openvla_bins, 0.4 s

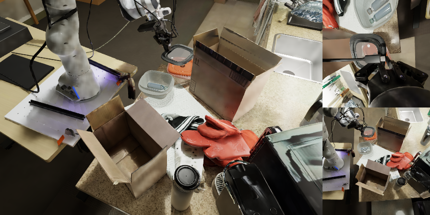R 36 -335 1184, 37 77 52, -68 -16 72, 23. Camera 845, 0 -64 -77

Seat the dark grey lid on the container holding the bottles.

114 138 117 128 166 173 1
